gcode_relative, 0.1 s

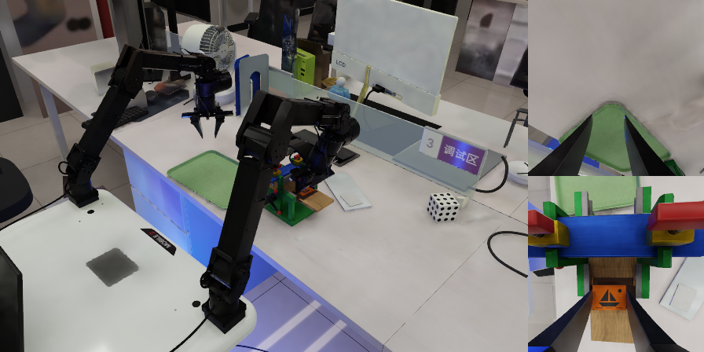R 369 -219 106, -4 37 -93, 99 -9 -8, 43. L 442 252 62, -1 -1 -100, 75 -66 0, 40. Camera -377 -765 754, 61 57 -55, 68 -73 0

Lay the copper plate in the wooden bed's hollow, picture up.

T1 G91 G1 X-0.4 Y-0.1 Z-2.5 A0.0 B0.0 C0.0 S0.0
T2 G91 G1 X0.0 Y0.0 Z0.0 A0.0 B0.0 C0.0 S41.0
